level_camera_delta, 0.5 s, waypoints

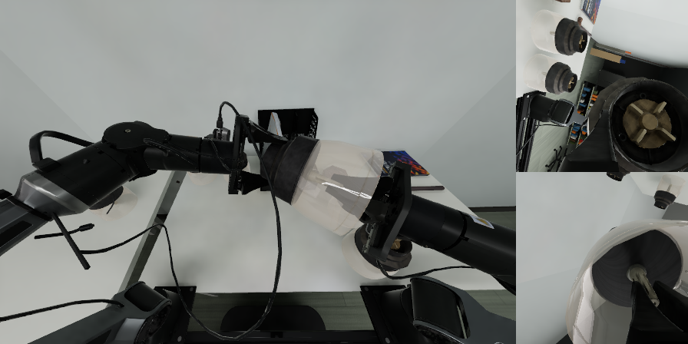R 120 191 143, -84 -1 55, -51 36 -78, 14. L 25 186 201, 96 26 13, 21 -93 29, 75. Camera 539, -2 73 68, 100 3 0

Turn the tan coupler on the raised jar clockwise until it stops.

R499500499499499501522 L500503499499501500483
